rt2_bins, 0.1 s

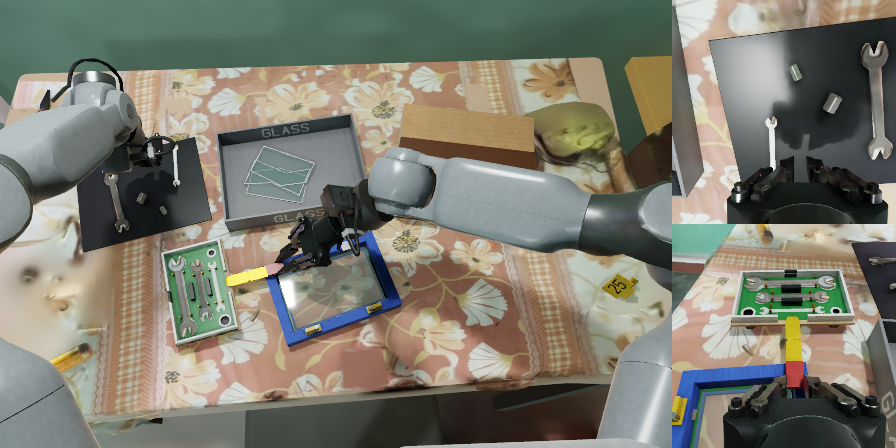R 425 117 39, -16 65 -74, 97 24 0, 20. L 651 369 36, 26 4 -96, -16 99 -1, 16. Camera 117 26 916, 41 -1 -91, -4 -100 0

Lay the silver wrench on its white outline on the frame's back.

0 128 128 128 128 128 128 255 130 123 127 129 128 127 211
